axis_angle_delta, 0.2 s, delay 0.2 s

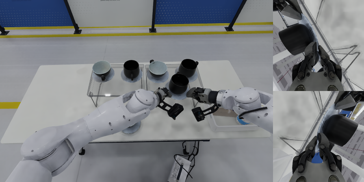R 554 -231 176, 55 59 -59, 31 51 80, 6. L 554 -117 178, 55 -60 -58, -30 50 -81, 5. Camera 157 31 780, 57 1 -82, -1 -100 -2

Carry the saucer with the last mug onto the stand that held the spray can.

right position: 1.6 0.4 -0.8; rotation: 0.72 -0.58 0.38 0.7; gripper: 0.0
left position: 1.7 -0.1 -0.8; rotation: -0.36 -0.92 0.18 0.6; gripper: 0.0
